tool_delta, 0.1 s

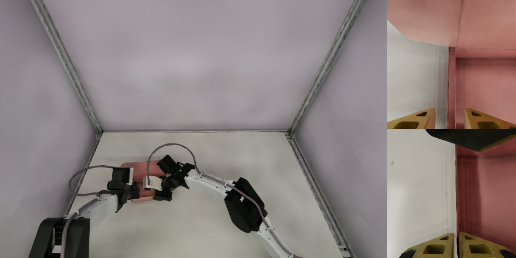R -167 821 395, -65 75 -9, -11 2 99, 1. L -272 806 420, -7 81 58, 99 0 12, 20. Camera 861, 0 71 70, 100 -1 0

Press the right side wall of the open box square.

R500500500500500500499 L506501491499503501501
